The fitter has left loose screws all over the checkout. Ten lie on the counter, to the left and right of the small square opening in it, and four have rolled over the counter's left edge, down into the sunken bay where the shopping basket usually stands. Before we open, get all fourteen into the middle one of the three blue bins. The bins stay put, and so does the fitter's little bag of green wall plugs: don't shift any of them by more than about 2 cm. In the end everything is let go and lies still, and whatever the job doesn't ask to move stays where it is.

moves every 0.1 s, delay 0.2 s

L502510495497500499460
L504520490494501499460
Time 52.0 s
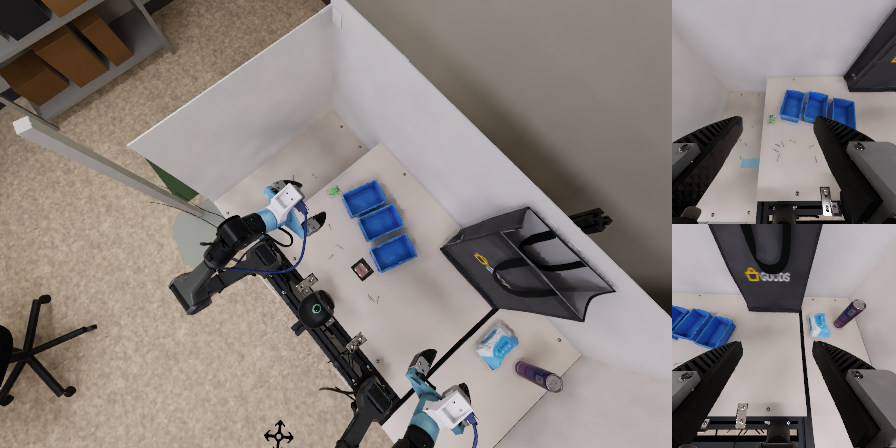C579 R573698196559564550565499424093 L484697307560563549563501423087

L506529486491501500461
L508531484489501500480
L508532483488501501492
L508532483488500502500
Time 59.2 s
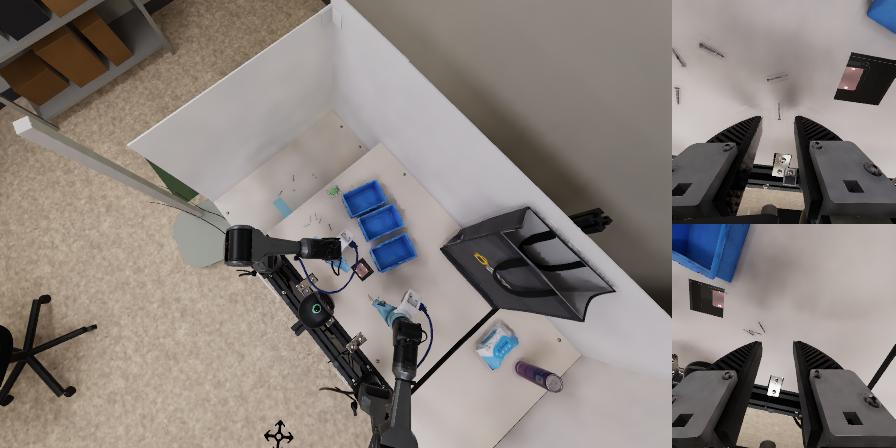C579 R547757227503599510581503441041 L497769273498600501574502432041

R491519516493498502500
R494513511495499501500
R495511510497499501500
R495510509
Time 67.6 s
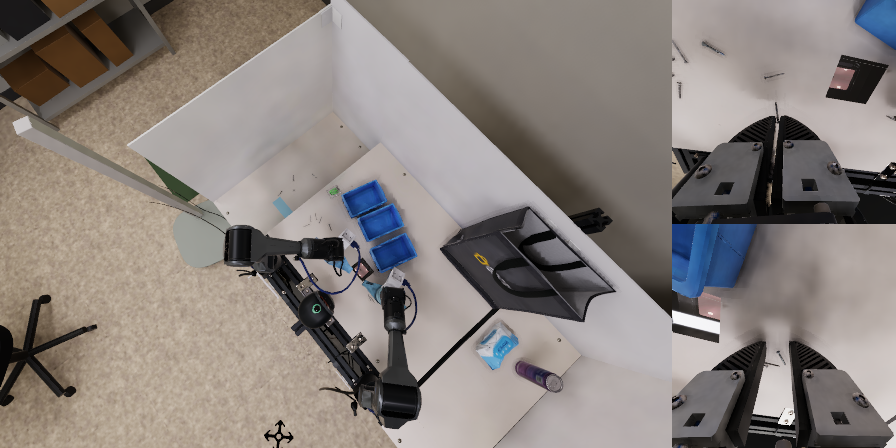C579 R542776238501600500584499445030 L500763273499600500576501435004

L503493505
L501496505
L502496505
L503496505
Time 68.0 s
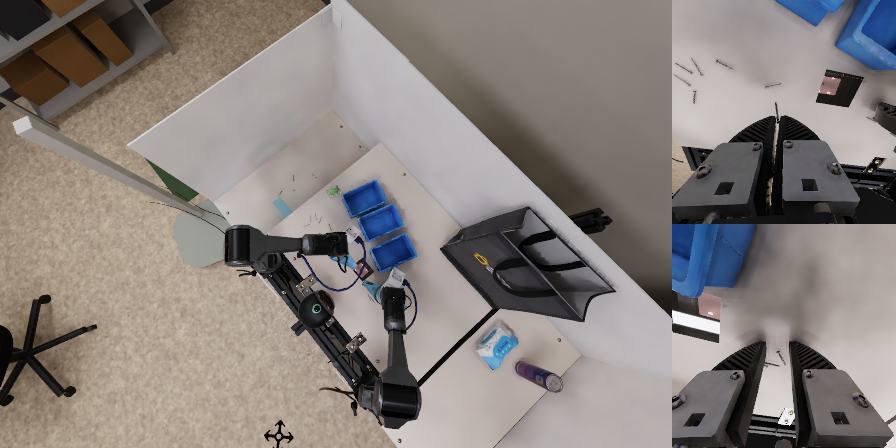C579 R542776238501600500584499445030 L502759274500600500576500434004

L503496505
L503495505
L503496504
L503496504
L503496504
L503496504
L503496504
L503496504
L503496504
L502496504
L502497504
L501498502
L501498502
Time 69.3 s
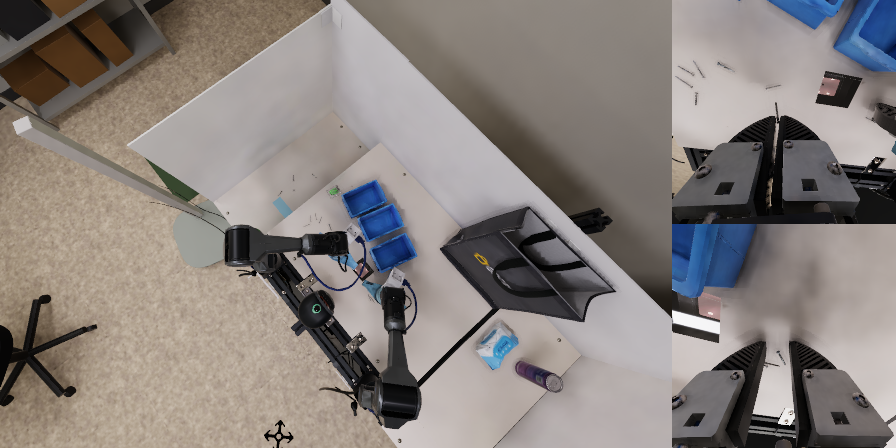C579 R542776238501600500584499445030 L502759275500600500575500434004

L501498501
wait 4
R501500498 L510497507501493498497
R501500496499499500500 L519495513500486496497
R501500496 L527494519500479496497
R501500497 L531494521500477496497
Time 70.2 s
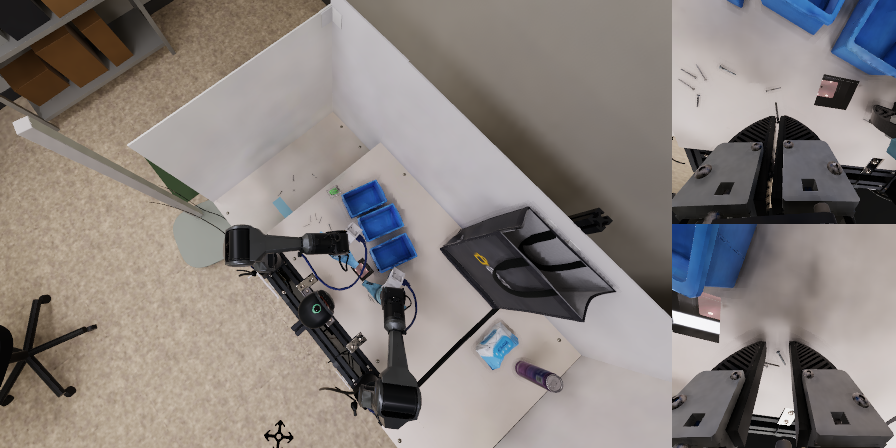C579 R542776238501600500584499445030 L505758277502600501578499437004

R501503497 L533494521499476496497
R501507497 L533495521499476495497
R501508497 L534495522499476495497
R501509497 L533496521499476495497
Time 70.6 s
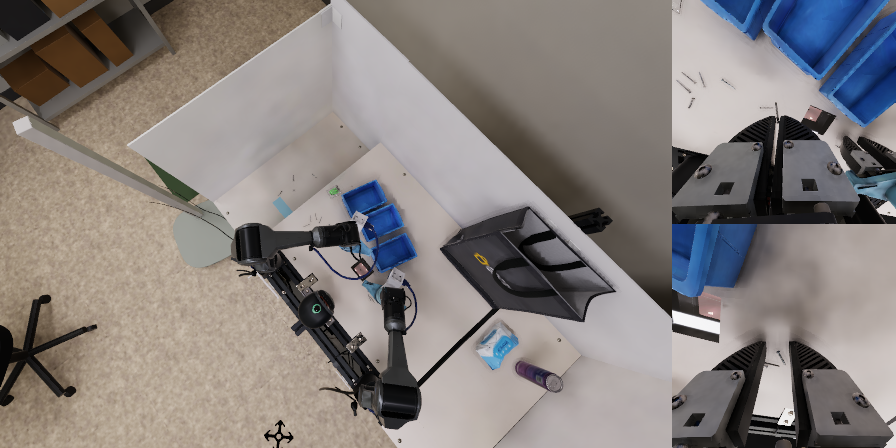C579 R542776238501600500584500445030 L517755285507600502592495462004

R501509497498499500484 L534496521499476495497
R501509497498499500484 L534496522498476495497
R502509495498500500487 L535496522498476495497
R505509493497500500494 L534497522498476495497
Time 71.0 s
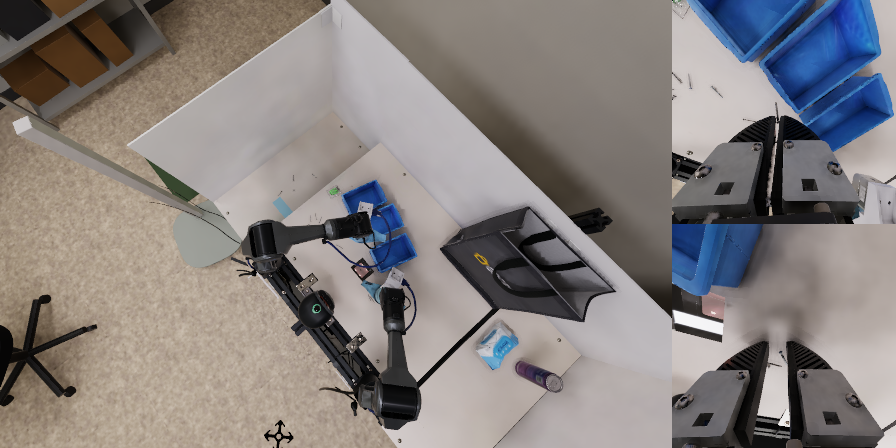C579 R541776239500600502584501446014 L528754292511599504599489487004

R506509493496500499488 L533501521497476495497
R506509492496500499490 L532505521497477496497
R506509491496500499500 L530513520497477497497
R506509491496500499500 L528519518496477497497
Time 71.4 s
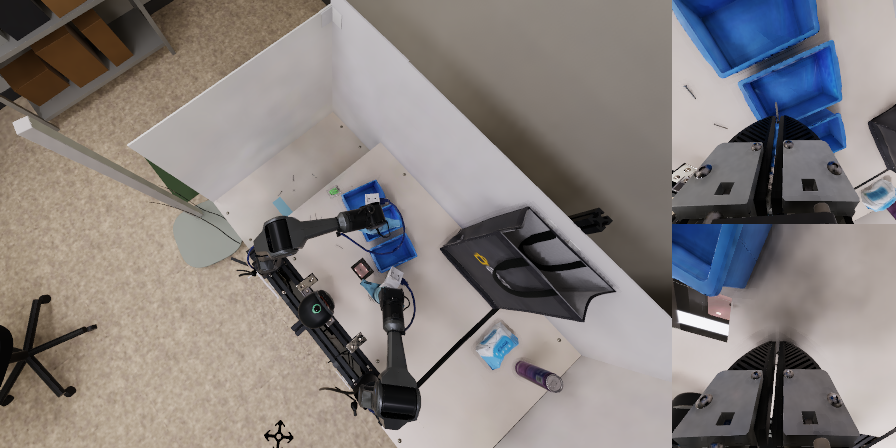C579 R541776240499600503584502446003 L540755299515599505598484512004

R506500491496500499500 L523527515496480497497
R506490491496500499498 L520532513497483497497
R507479495497500499498 L515532508498489497497
R506469500 L510529504499494497497
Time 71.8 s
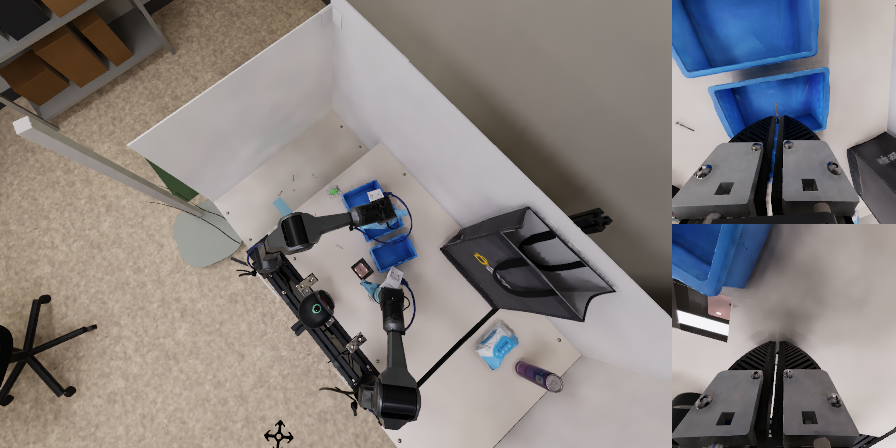C579 R541776239499600502584502446003 L545762304514599506594485531004

R505465507502500499498 L506525501500497498497
R505471507503500498498 L503519500
R504476508 L501511499
R504480509 L500506499
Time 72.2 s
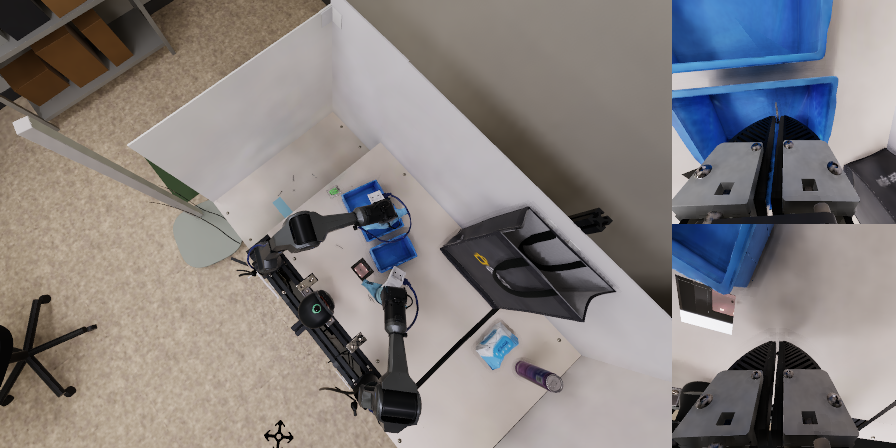C579 R542768240500600501584501446003 L548770305516598506592483535004

R504481510502500499498 L500504499
R504484509 L499504499
R504487508 L499504499
R503487508 L499504499
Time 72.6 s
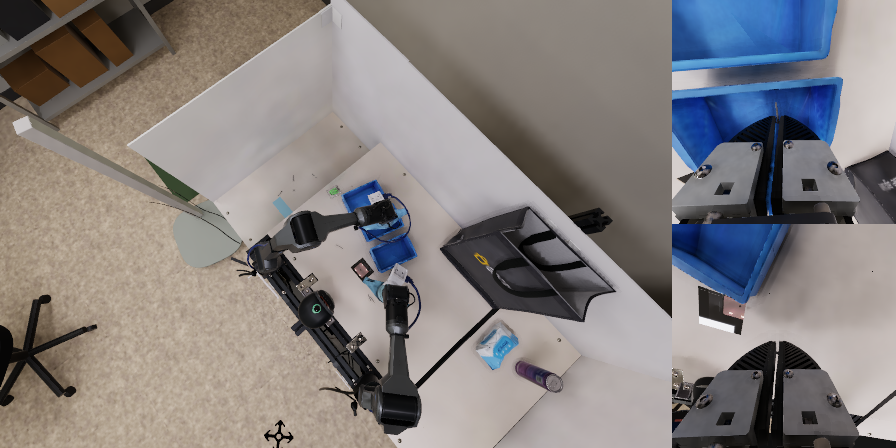C579 R542764242500600503584501446003 L548771305516598507592482535004

R503488507501500499498 L499504499
R503489507 L499504499
R502490505 L499504499
R502492504 L499504499
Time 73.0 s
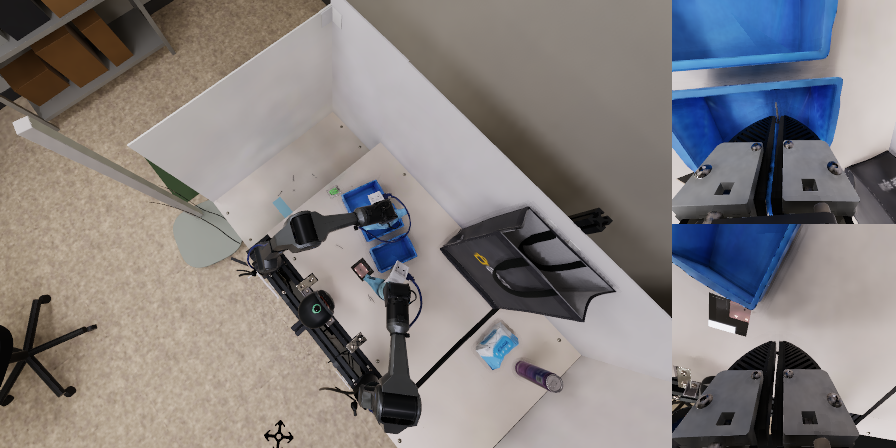C579 R542761244500600504584502446003 L548771305516598507592482535004

R502494502 L499504498
R502495502 L499503499
R502495502
R502495502
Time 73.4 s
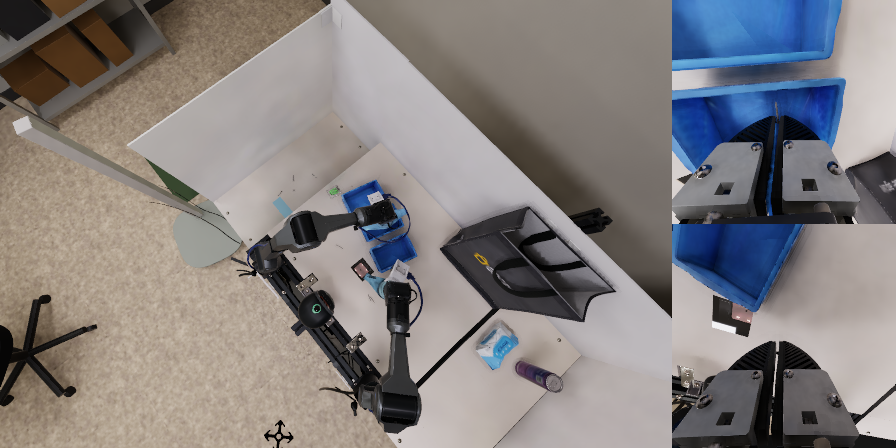C579 R542761245500600504584502446003 L548771305516598506592483535004

R502495502
R502495502
R502496501
R501498500
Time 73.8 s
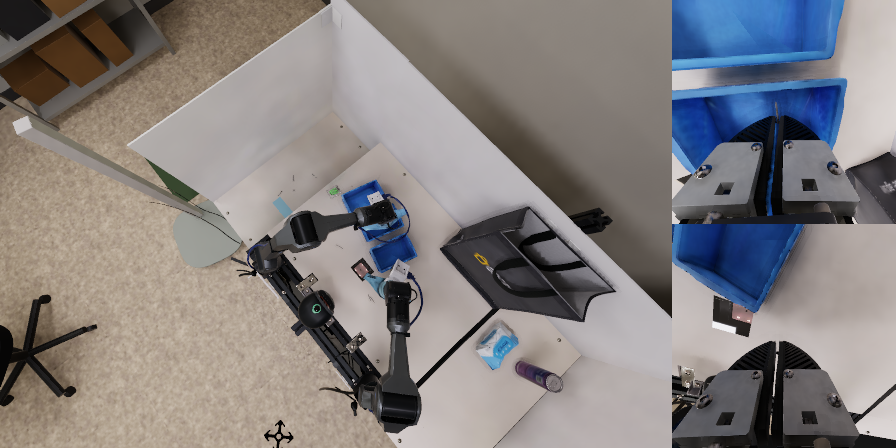C579 R543760245501600504584501446003 L548772305516598506592482535004

hold
hold
hold
L499491501500500500514
L497482503500500500508
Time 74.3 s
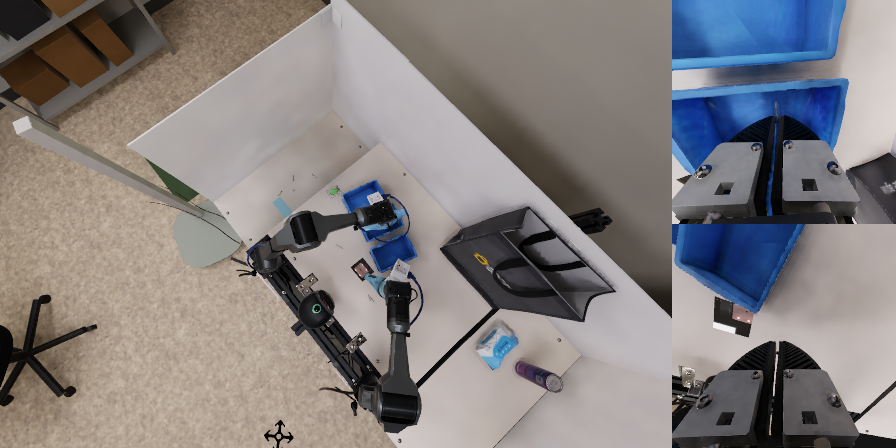C579 R543760245501600504584501446003 L548772305516598506592482536005

R501496508503496499498 L493469506500499499500
R501492515505492499498 L491456510501498497500
R501489520506489499498 L491449512502498495500
R500488524507487498498 L490449514502498494500
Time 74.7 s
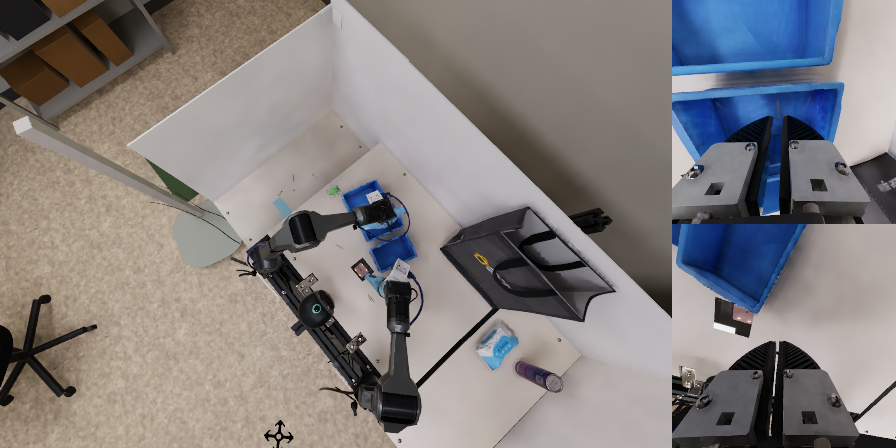C579 R543759247501600505585502448003 L546766307516598507591483537011

R499488526507487498498 L487452515502498495500
R499489526506487498498 L486456515503498495500
R500489531506485497498 L482465519503498496529
R501489536507483497498 L478472523503498497529
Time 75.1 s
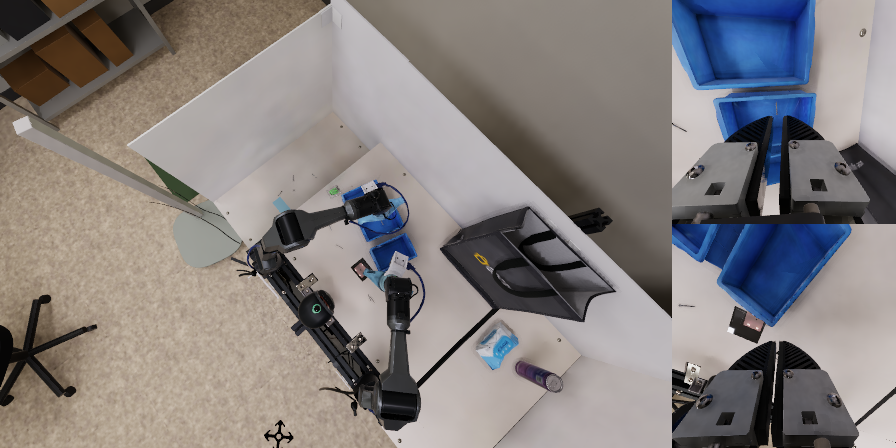C579 R543755254502599512592503460003 L542753312521597509588477541011

R500492540507482496498 L473484527502497500517
R500495541507482496498 L468495528501497502500
R499499542506482496498 L466502527500497504500
R500501543506481495498 L466503528500498504500
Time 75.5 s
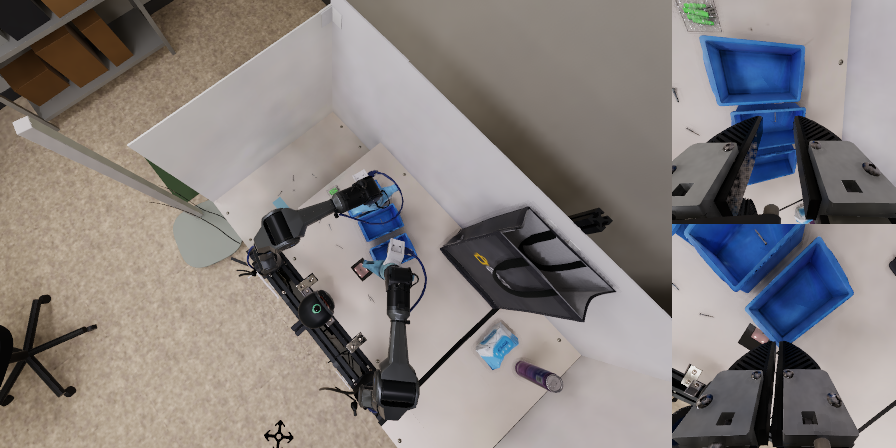C579 R543752267503598520597502477003 L535747320522597513586474545040

R500502544507481495498 L468502527500498503500
R500502544507482495498 L468502527500498503500
R500501545508482494498 L468502527500497503500
R500500547508482494498 L469502527500497503500
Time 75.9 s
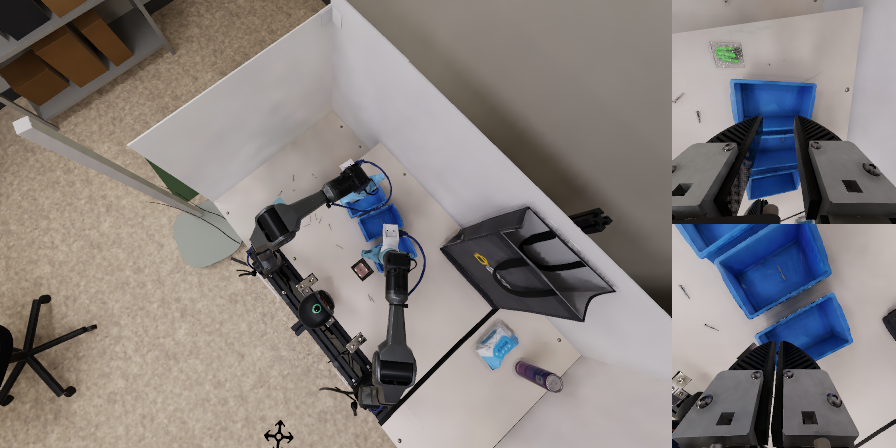C579 R543753280503597525600498497003 L524749331518598513584478549040

R500500547508482494498 L469502527500497503500
R500501546508482493498 L469503527500498503500
R500508540507482493498 L468507526499498504500
R499515536505482493498 L469511525498498504500
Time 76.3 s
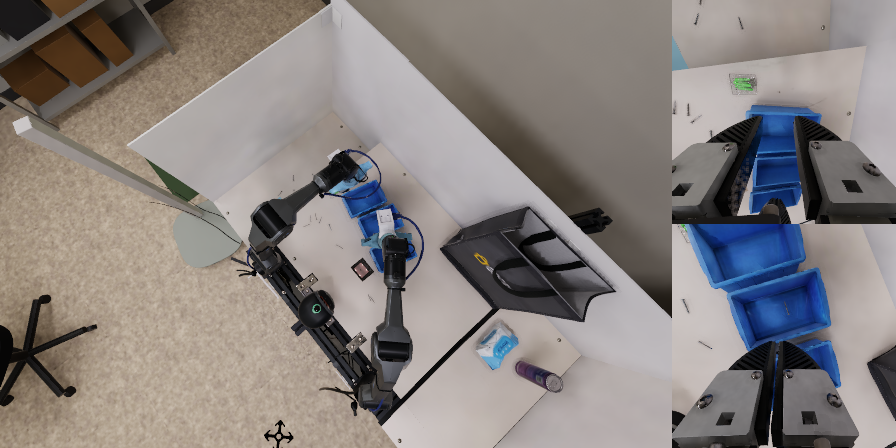C579 R543755296503594534598491516003 L515750341514598515582480554040

R499525528504485494498 L470516524497498505500
R499532522505488495498 L471520524496498505500
R500535516504493497498 L472523523496498504500
R500536512504496498498 L474523524497497504500
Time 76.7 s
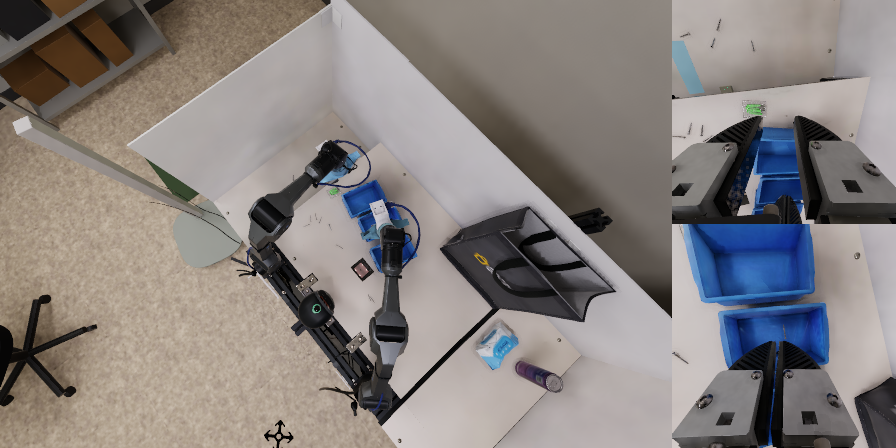C579 R543763304503593536593484532003 L504755350509599513580485558040

R500524508503498499498 L477525523497497503500
R500510506503498500498 L479527523497497503500
R500500506503499500498 L481529522497498502500
R500496506503499500498 L483530521498498502500
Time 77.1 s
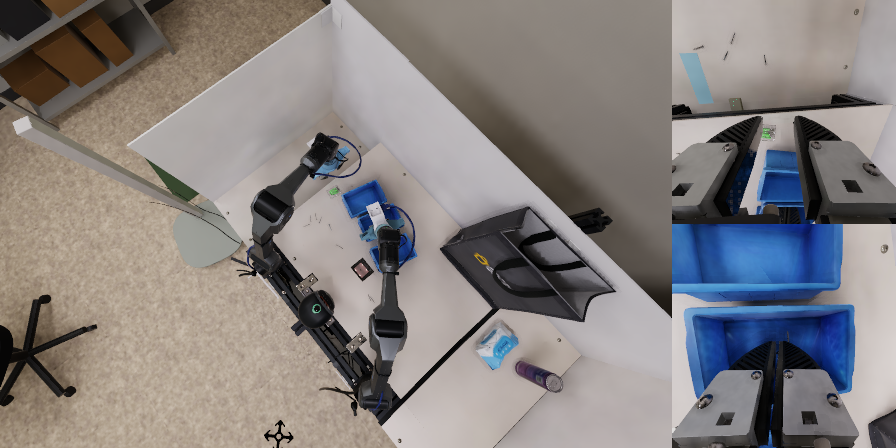C579 R543773305503593537592483535003 L495764356504600509578491562040

R500496505503499500498 L485532520498498501500
R500496505503499500498 L486533519498497501500
R500496505 L487535517498497501500
R500496505 L489536516497497501500
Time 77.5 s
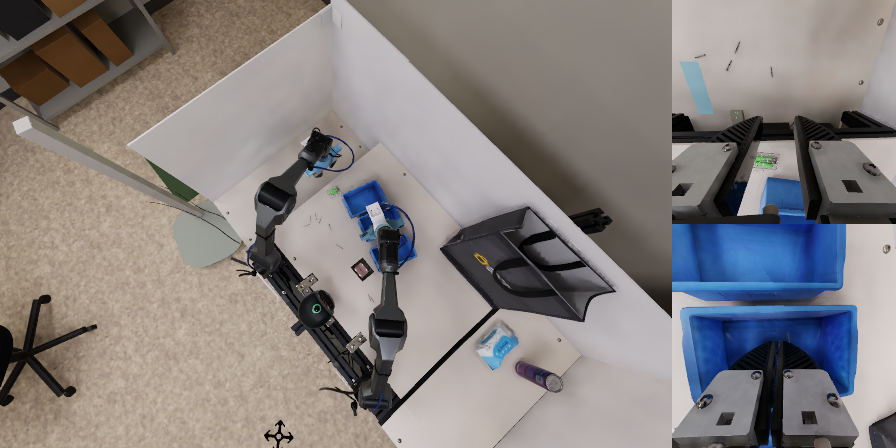C579 R543773306503593537592483535003 L488777363501600504575496567040

R500496505 L491537514497497501500
R500497504 L492537514497497501500
R500497503 L496523511
R500497503 L498521510500499500500
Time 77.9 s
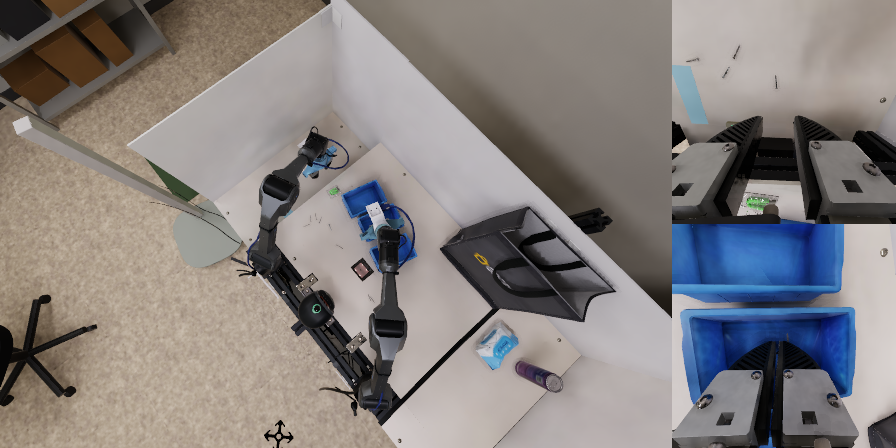C579 R543773306503592538592482535003 L484790365498600499572502570040

R501497502 L499520509500499499500
R501498501 L499521510500498499500
R501498502 L499514508
R501498502 L500511507
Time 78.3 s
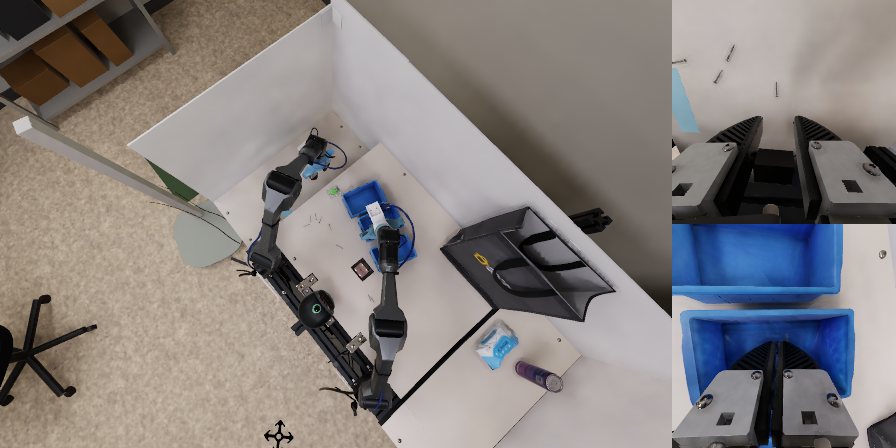C579 R543773306503592539592482536003 L483797367498600498570503571040

R501497502 L501509507500500500500
R501497502 L501509507
R500497502 L500508506
R501497502 L500507505
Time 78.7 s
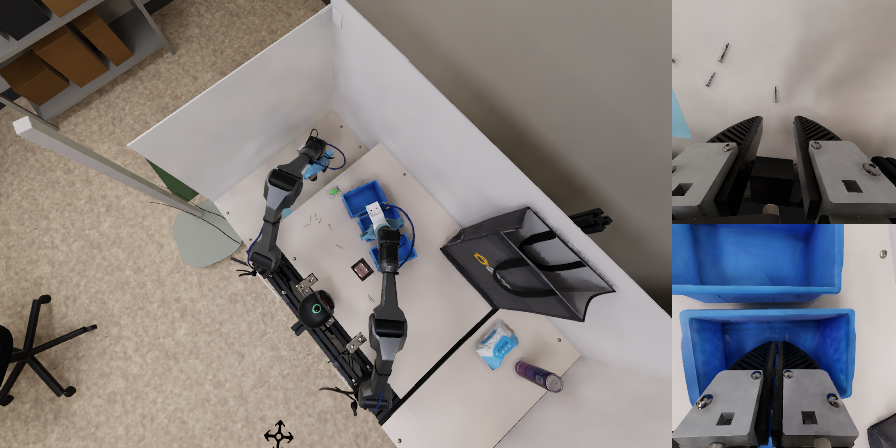C579 R543773306503592538592482536003 L483802367497600497570504572040

R501497502 L500507506
R501497502 L500507506
R501497502 L500507506501500499500
R501497502 L500504505
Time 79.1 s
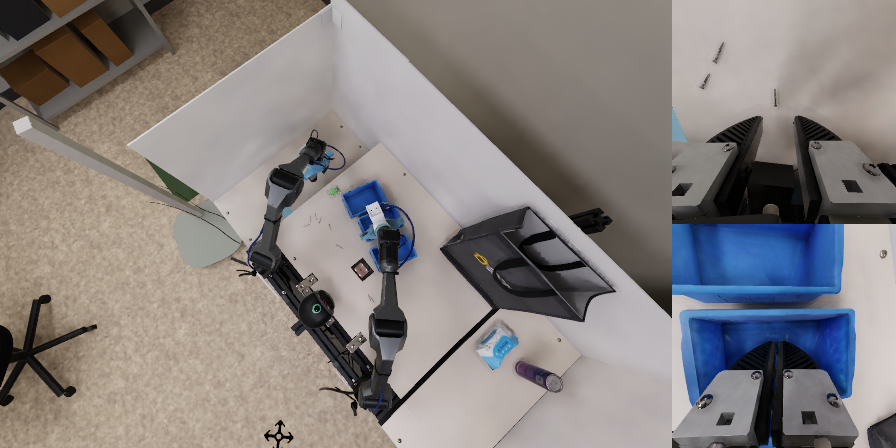C579 R543773306503592538592482536003 L482804368497600497569504572040

R501497502 L501501505
R500497501 L501499504
R500498501 L501499503
R499498501 L502499503
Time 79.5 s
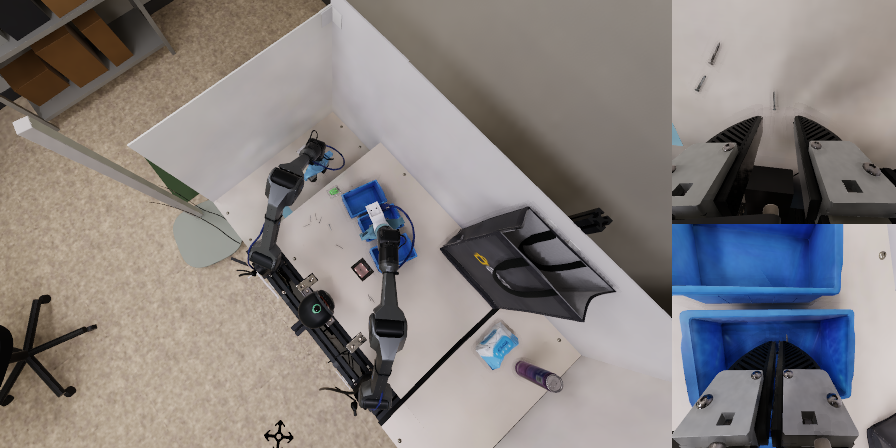C579 R543773307503592539592482536003 L482806368498600497569504572040

L502499504
L501499503
L501498503
L502498504
L502498503
L501498503
L501498504
L502498504
L502498503
L502498503
L502498503
L502498504
L501498503
L501499503
L501499502
L501499502
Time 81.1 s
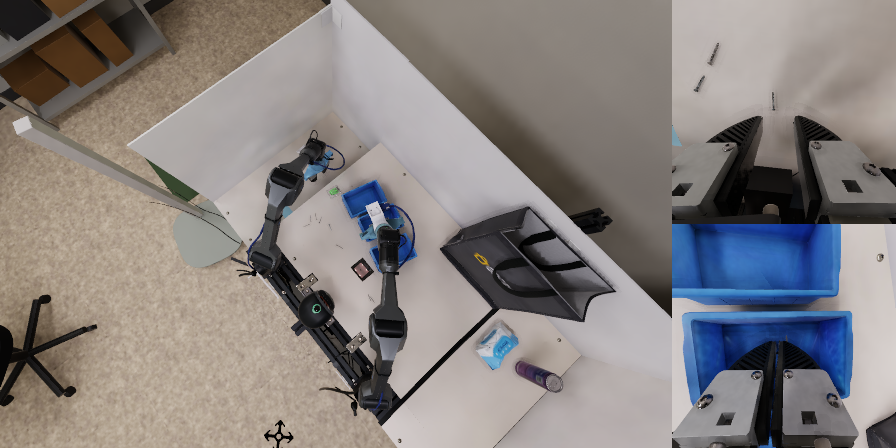C579 R543773307503592539592482536003 L482806368498600497569504572040

L501499502
L501499502
L501499502
L501499502
L499501502500500500490
L496504502500500500490
L494506501500499500495
L493507501
L493508500
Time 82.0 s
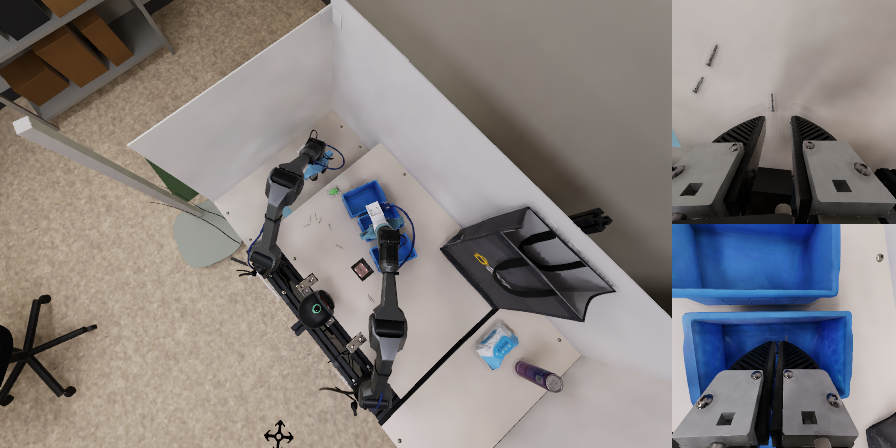C579 R543773307503592539592482536003 L482806369498600497569503573031

L493509498
L493509496
L495510495
L496511495
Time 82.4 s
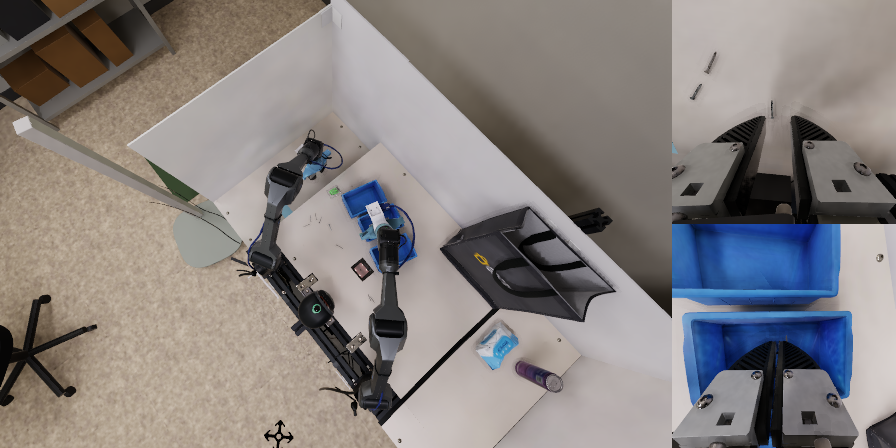C579 R543773307503592539592482536003 L480808370499600498568502573031

L497510496
L498511495
L498511495
L498510495
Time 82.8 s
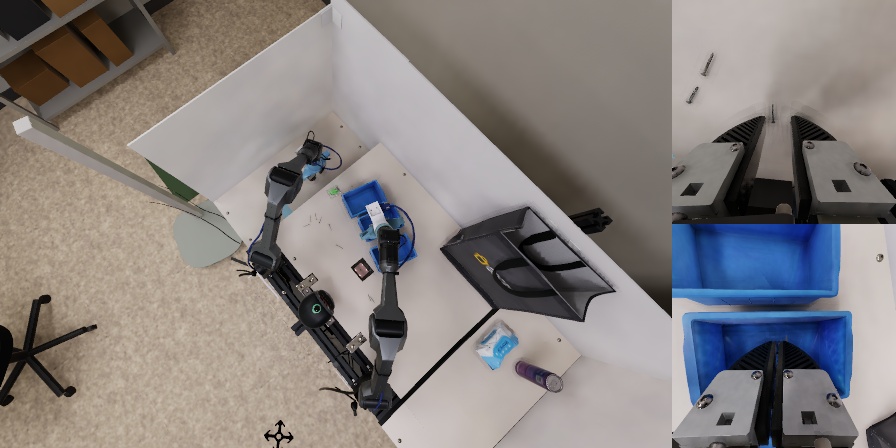C579 R543773307503592539592482536003 L480811370499600498568502573031

L498510495
L498510495
L498509495
L500500500500500500500
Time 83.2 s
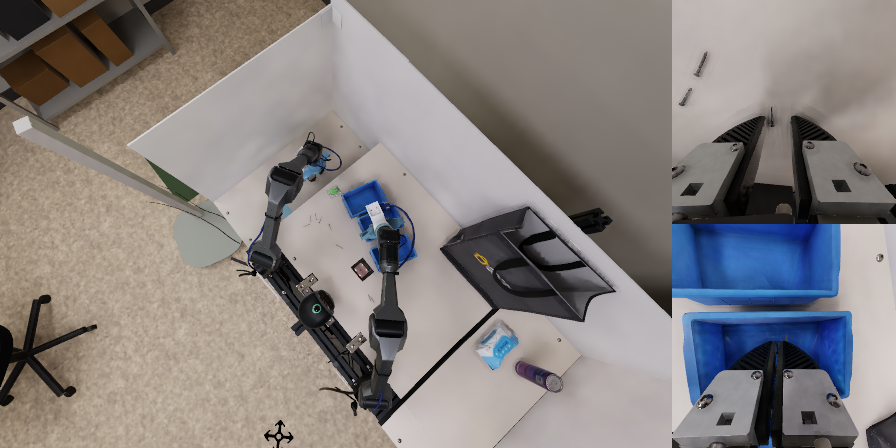C579 R543773307503592539592482536003 L480812370499600498568502573031

hold
L500500499
hold
R500491497500500500514 L498499496499500501500
R500483495500500500509 L496498494498499501500
R499472489499500500505 L496499494
R499466483497499499500 L497499495
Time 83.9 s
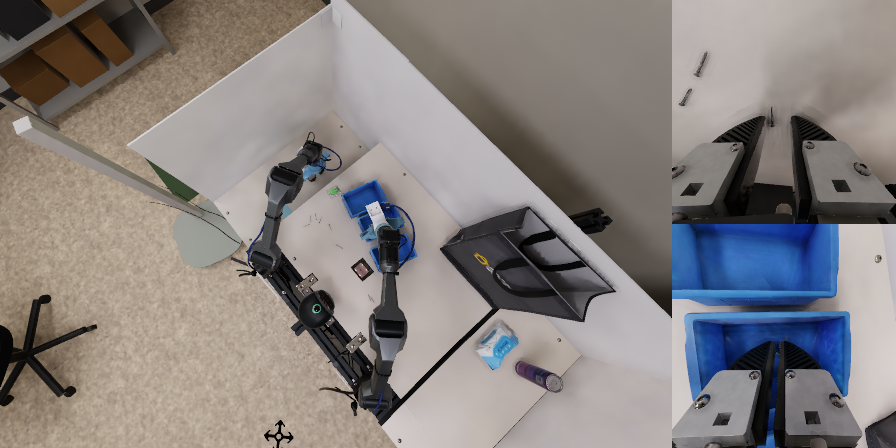C579 R543770307503592540592481536012 L480812370499600498568502573031

R498466481496498499500 L497499495
R498468475495497499500 L497502495499500501494
R497472470495496499500 L497506495499500501494
R496478464494496499518 L497507496499500501489
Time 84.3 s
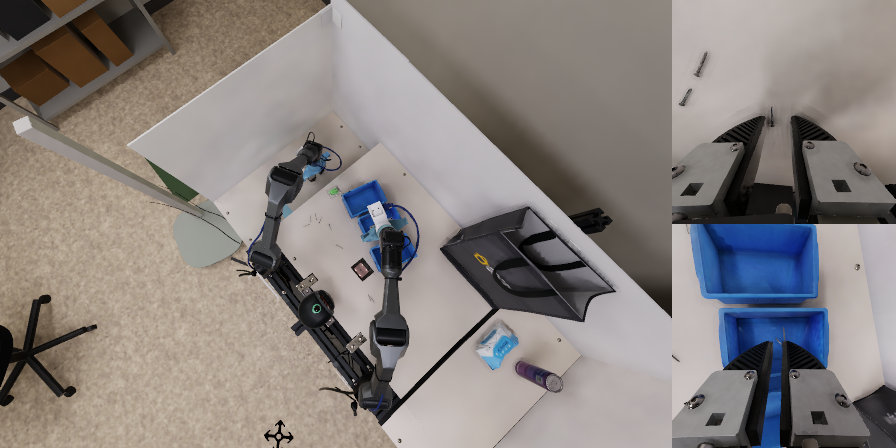C579 R543756301503592538591482537012 L480812370499600498568502573027

R495485460493496499518 L497508495499500501492
R495493457493496499510 L497508494498500501488
R494498456492496499500 L496508494498500501491
R494502456492495499500 L496508493498500501486
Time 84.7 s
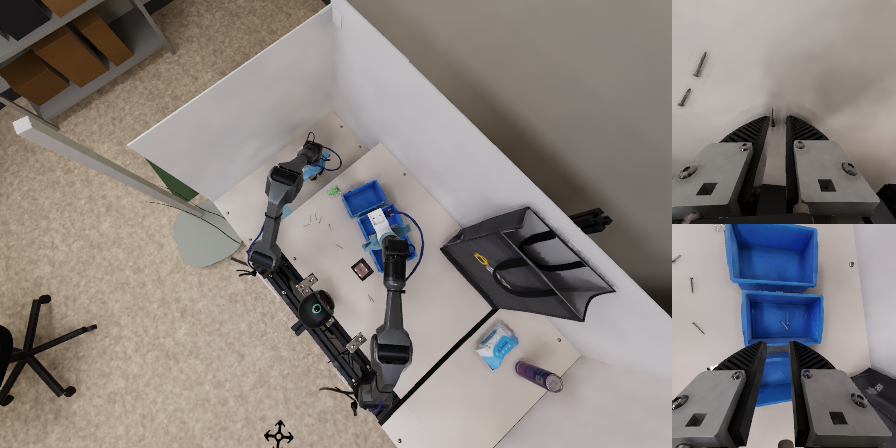C579 R542748289503594534590483541029 L480812371499600500568501573012

R494505456492495499500 L496508493497500501490
R494508455491495499500 L496508492497500501500
R494510456491496499500 L495508492497500502500
R494513456491495499500 L495498492497500502500
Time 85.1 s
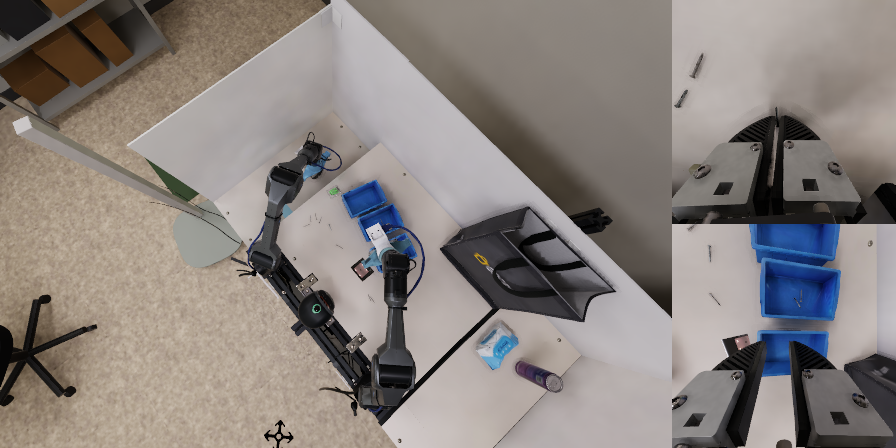C579 R541748275502596527588485546029 L480812371499600500568500573004

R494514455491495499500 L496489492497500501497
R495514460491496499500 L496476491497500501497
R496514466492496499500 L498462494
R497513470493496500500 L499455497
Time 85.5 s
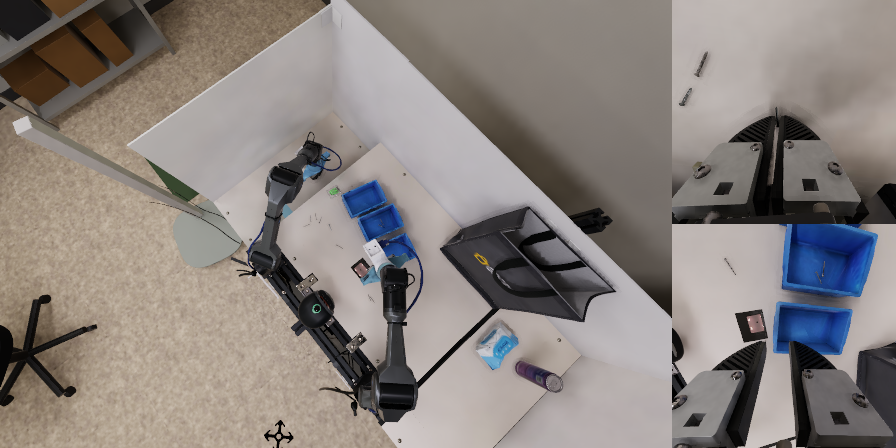C579 R539751261501598520586489550029 L479809369499600497568503573002

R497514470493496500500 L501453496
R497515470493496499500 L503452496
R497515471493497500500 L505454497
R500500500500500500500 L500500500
